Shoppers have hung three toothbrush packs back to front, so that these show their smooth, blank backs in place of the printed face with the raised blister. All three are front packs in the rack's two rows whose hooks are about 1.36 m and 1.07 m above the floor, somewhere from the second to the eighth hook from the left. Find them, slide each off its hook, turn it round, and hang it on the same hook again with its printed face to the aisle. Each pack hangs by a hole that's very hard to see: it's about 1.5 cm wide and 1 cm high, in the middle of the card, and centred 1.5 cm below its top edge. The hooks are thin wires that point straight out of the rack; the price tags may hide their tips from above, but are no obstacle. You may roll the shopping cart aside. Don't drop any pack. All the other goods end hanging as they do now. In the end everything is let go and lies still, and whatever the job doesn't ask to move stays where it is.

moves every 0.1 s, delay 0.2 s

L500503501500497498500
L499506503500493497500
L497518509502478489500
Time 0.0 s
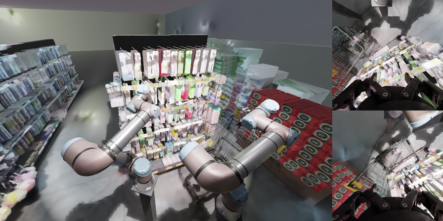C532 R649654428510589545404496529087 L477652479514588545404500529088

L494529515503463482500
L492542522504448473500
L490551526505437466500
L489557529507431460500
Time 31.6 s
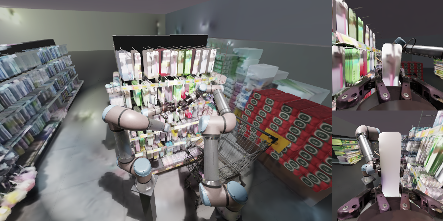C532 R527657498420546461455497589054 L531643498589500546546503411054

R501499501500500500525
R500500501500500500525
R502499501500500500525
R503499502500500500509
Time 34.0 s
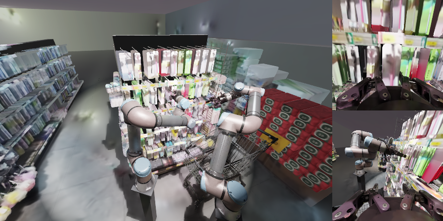C532 R604652512409541498491487599079 L524638541474523594596498527054

R503500501 L491498525
L494498517
L497498509
L498498505
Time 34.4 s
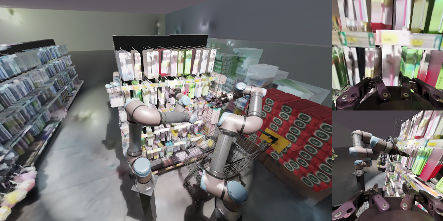C532 R606652512409541498492486599079 L522638549470523593595498531054

L499498502
hold
hold
hold
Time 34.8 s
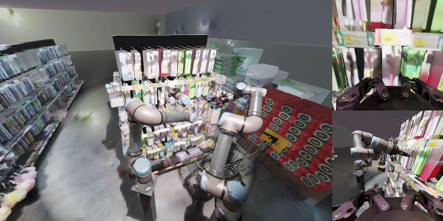C532 R606652512409540499492487599079 L521638550470523592595498532054

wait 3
L500501501
L500501502
L500502503
L500502503
L500502503
L500501503
L499501503
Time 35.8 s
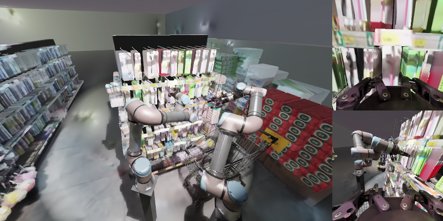C532 R606652512409541499492486599079 L521638550470523593595498532054

L499500504
L499500504
L499500504
L499500503
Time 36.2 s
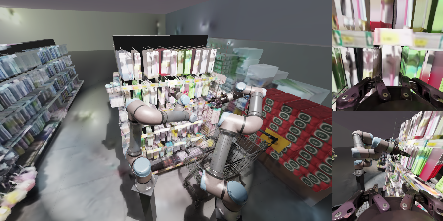C532 R606652512409540499492486599079 L521638551470523593595498532054

L499501503
L499501503
L499501504
L499501504
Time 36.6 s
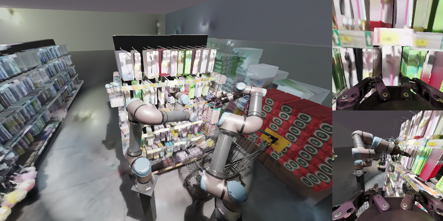C532 R606652512409540498492487599079 L521638552470523593595498532054

L498500504
L498500504
L499500504
L499500504
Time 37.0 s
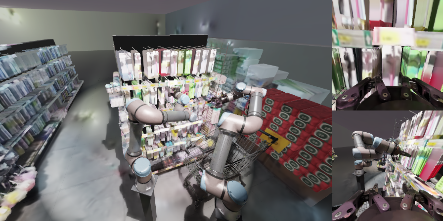C532 R606652512409541498492487599079 L520638553470523593595498532054

L499501504
L499501504
L499501504
L499500504
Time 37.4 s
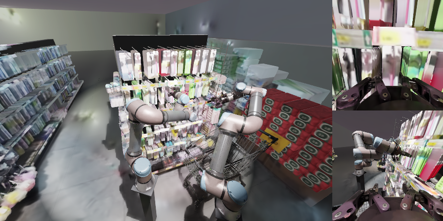C532 R606652512409541498492487599079 L520638554470523593595498532054

L498500504
L498500504
L499500503
L499501502
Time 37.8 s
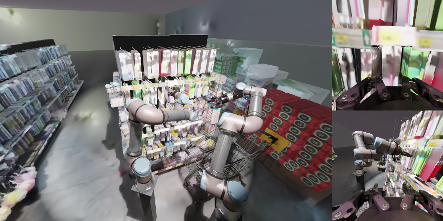C532 R606652512409541498492487599079 L520638555470523593595498532054

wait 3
L500501501
L500502502
L499503503500500500514
L499503504500500500510
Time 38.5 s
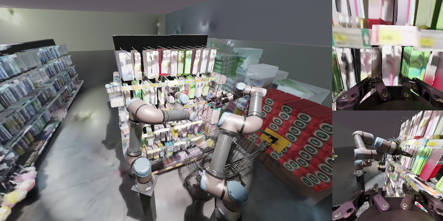C532 R606652512409541498492487599079 L519638555470523593595498532054

L499503504500500500510
L499502503500500500510
L501501497500500500510
L503500492
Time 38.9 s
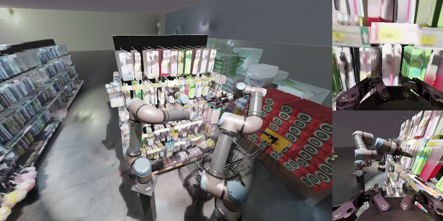C532 R606652512409541498492487599079 L519639556470523592595498532066

L508500476
L513500461
L523503455500500500515
L532507454499500499515
